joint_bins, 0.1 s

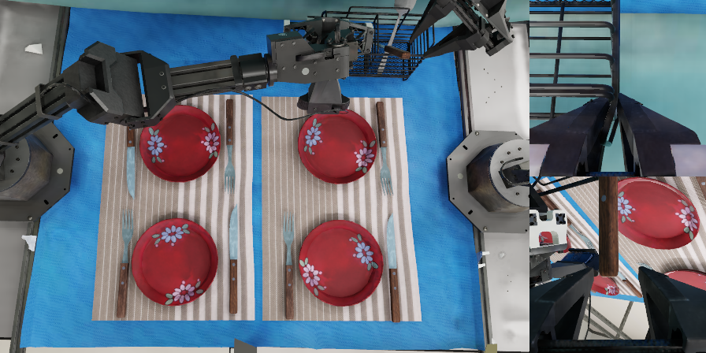R joints -69 -16 33 38 77 38, 191 -258 214, -22 54 -81, -50 -78 -39, 32. L joints 13 55 -53 45 78 97, 269 -106 125, 71 -3 -70, 1 100 -3, 2. Camera -167 14 799, 21 -3 -98, 2 -100 3

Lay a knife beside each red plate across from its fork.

128 130 128 128 128 127 135 128 128 128 128 128 128 0
